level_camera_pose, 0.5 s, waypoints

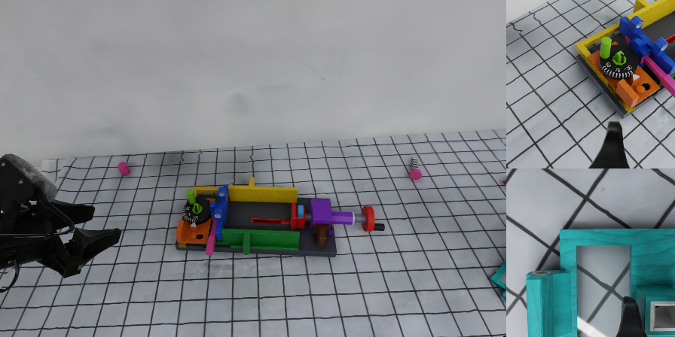R 498 547 249, -15 96 22, 80 -1 60, 43. L -235 372 250, 49 63 60, 78 0 -63, 59. Camera 577, -3 72 69, 100 4 0
R624637312485596522580499560043 L441593312549563560578500437059

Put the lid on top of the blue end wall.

R623638312484596521580500560000 L441593312549563560578500437060
